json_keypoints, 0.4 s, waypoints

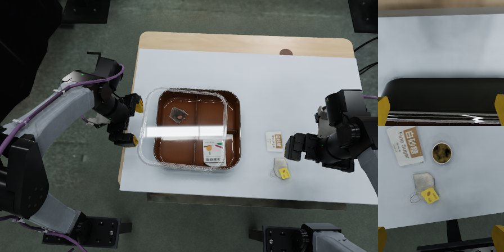R 214 -301 143, 7 -1 -100, -16 -99 0, 92. L 302 178 70, -4 -38 -92, 100 -3 -3, 92. Camera 40 9 800, 35 2 -94, 5 -100 0
{"right": {"points": [204.8, -299.2, 263.2, 222.5, -245.5, 143.4, 204.5, -356.0, 143.6]}, "left": {"points": [306.7, 224.3, 180.9, 357.7, 176.7, 68.4, 245.8, 179.7, 72.1]}}

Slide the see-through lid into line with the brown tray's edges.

{"right": {"points": [204.8, -299.2, 263.2, 222.5, -244.9, 143.5, 204.5, -356.2, 143.5]}, "left": {"points": [319.5, 192.9, 174.6, 374.8, 145.8, 63.6, 261.8, 146.8, 64.4]}}
